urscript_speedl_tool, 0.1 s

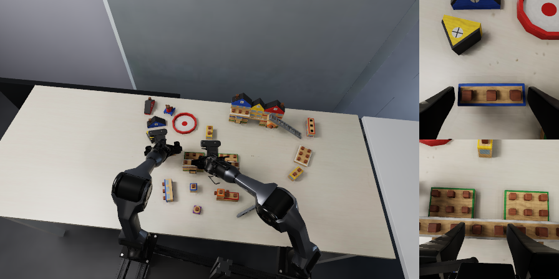R 30 971 466, 0 87 49, 100 3 -5, 59. L -184 1006 544, -10 87 49, 98 1 18, 97. Camera 1056, 2 86 51, 100 -3 0

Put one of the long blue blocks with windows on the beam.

speedl(in_tool([0.009, -0.003, -0.027, 0.00, 0.00, 0.00]), a=5) # right
rq_move(100) # right
speedl(in_tool([0.000, -0.005, 0.001, 0.00, 0.00, 0.00]), a=5) # left
rq_move(0) # left
